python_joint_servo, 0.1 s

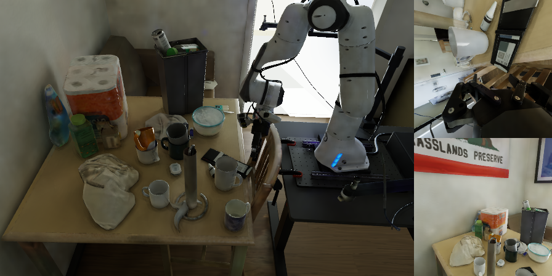R joints -19 18 -1 -154 80 126 101, 342 47 62, 20 77 -60, -21 -56 -80, 88. Camera 529 982 1000, 1 -75 -66, -100 -3 2
arm.servo_j([-0.330, 0.322, -0.024, -2.696, 1.388, 2.193, 1.764])
arm.gripper.move(0.088)

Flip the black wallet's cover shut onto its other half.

arm.servo_j([-0.320, 0.468, 0.014, -2.624, 1.471, 2.216, 1.665])
